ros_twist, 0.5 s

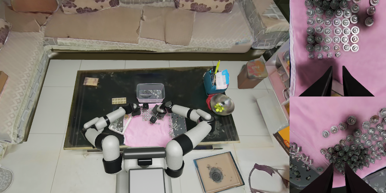R 390 -135 88, 3 1 -100, 60 80 2, 18. L 423 19 67, 3 -33 -94, -100 -7 -1, 16. Camera -140 14 1345, 49 -3 -87, -5 -100 1

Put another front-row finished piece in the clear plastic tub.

right_twist: {linear: {x: -0.045, y: -0.004, z: -0.050}, angular: {x: -0.01, y: 0.03, z: 0.22}}
right_gripper: {position: 0.020}
left_twist: {linear: {x: 0.006, y: -0.013, z: -0.027}, angular: {x: 0.00, y: 0.00, z: 0.00}}
left_gripper: {position: 0.017}
